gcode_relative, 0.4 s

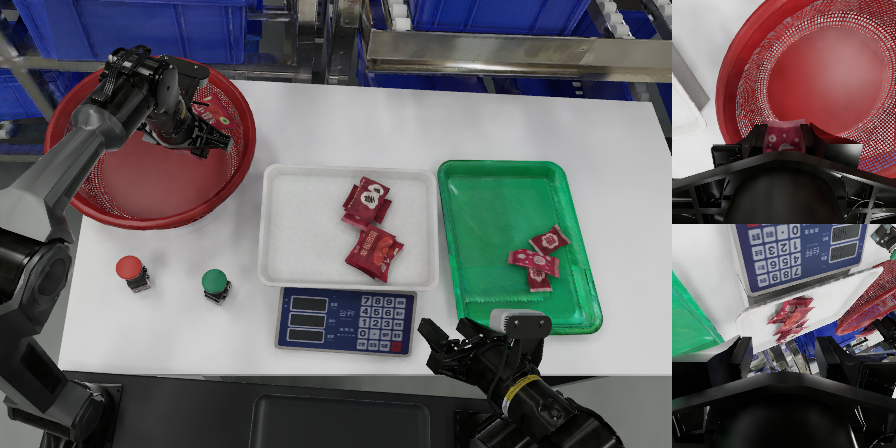R 135 -204 191, 66 43 -62, -18 89 42, 56. L 398 202 161, 22 -4 -97, 21 98 1, 34. Camera -26 4 857, 41 -6 -91, 7 -99 10

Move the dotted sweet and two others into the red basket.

T1 G91 G1 X0.0 Y0.0 Z0.0 A0.0 B0.0 C0.0 S57.0
T2 G91 G1 X32.1 Y40.0 Z-17.0 A0.2 B0.2 C2.7 S0.0
